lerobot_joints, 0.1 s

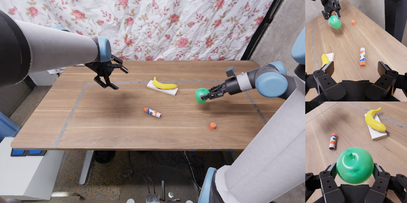R joints -212 -78 122 -115 -42 -89, 516 -201 123, 21 74 -64, 79 -51 -33, 65. L joints -180 -75 103 -106 -139 131, 524 197 217, -13 -76 -64, -84 43 -33, 85. Camera 15 62 627, 68 0 -74, -1 -100 0
{"right_j1.pos": -212.2, "right_j2.pos": -78.0, "right_j3.pos": 122.2, "right_j4.pos": -115.4, "right_j5.pos": -42.5, "right_j6.pos": -89.3, "right_grip.pos": 77, "left_j1.pos": -180.1, "left_j2.pos": -74.6, "left_j3.pos": 102.7, "left_j4.pos": -106.3, "left_j5.pos": -139.2, "left_j6.pos": 130.7, "left_grip.pos": 100}

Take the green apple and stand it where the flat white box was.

{"right_j1.pos": -219.2, "right_j2.pos": -74.8, "right_j3.pos": 116.9, "right_j4.pos": -109.1, "right_j5.pos": -44.3, "right_j6.pos": -95.9, "right_grip.pos": 30, "left_j1.pos": -180.0, "left_j2.pos": -74.7, "left_j3.pos": 102.8, "left_j4.pos": -106.2, "left_j5.pos": -139.1, "left_j6.pos": 130.7, "left_grip.pos": 100}
